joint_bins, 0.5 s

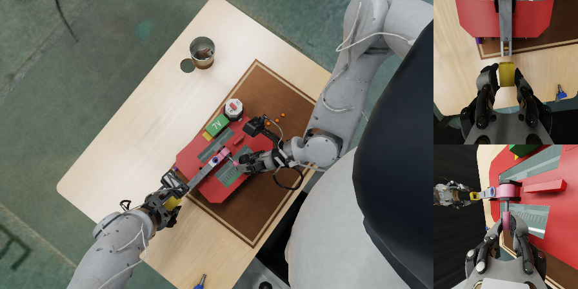R joints -31 -61 -49 -94 45 -11 -50, 240 -28 88, 56 60 -57, -8 -64 -76, 15. L joints 1 -63 59 -77 38 -18 10, 330 165 98, -7 -46 -89, -99 14 1, 30. Camera 224 105 1109, 10 -14 -98, -80 -60 0

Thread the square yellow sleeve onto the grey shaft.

128 128 128 128 128 128 128 0 134 124 126 135 127 129 128 0
